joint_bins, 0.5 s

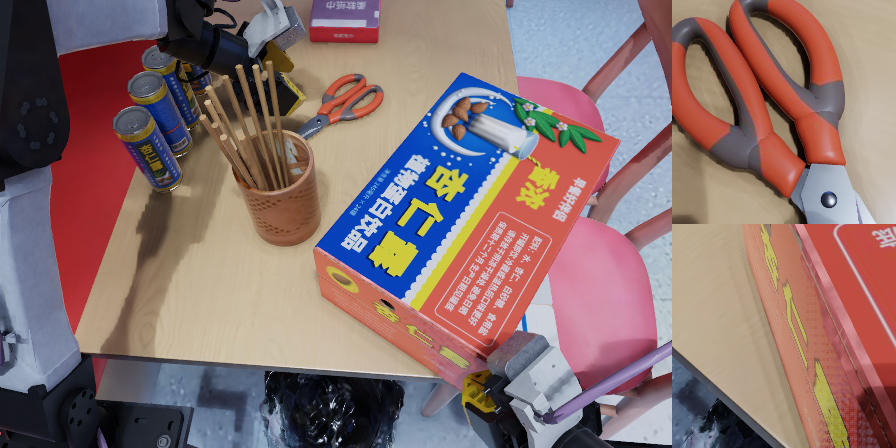R joints 110 47 21 -31 52 50, 61 -94 122, 63 58 -51, 68 -74 0, 0. L joints -7 127 95 -31 42 51, 491 139 86, 26 -70 -66, -93 -36 1, 71. Camera -39 6 581, 50 8 -86, 8 -100 -5

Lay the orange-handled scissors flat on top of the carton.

157 140 186 48 101 151 168 117 164 159 105 112 155 248
